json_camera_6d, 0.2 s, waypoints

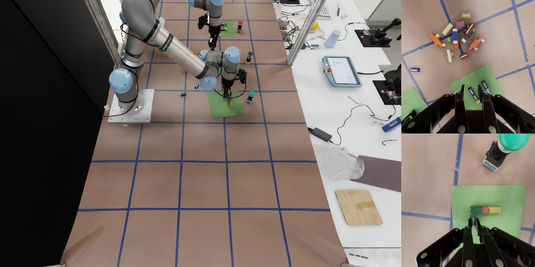R 153 -237 1258, 0 47 88, 14 88 -46, 15. L 81 -552 1312, 0 47 88, 38 -81 44, 35. Camera 1033, 0 -47 -88
{"right": {"position": [0.153, -0.237, 1.258], "rotation": [0.990, -0.129, 0.063, 0.143, 0.875, -0.462], "gripper": 0.015}, "left": {"position": [0.081, -0.552, 1.312], "rotation": [-0.924, -0.337, 0.178, 0.381, -0.814, 0.438], "gripper": 0.035}}

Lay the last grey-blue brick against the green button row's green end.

{"right": {"position": [0.156, -0.232, 1.267], "rotation": [0.990, -0.128, 0.065, 0.144, 0.875, -0.462], "gripper": 0.014}, "left": {"position": [0.081, -0.552, 1.312], "rotation": [-0.925, -0.337, 0.177, 0.381, -0.814, 0.438], "gripper": 0.034}}
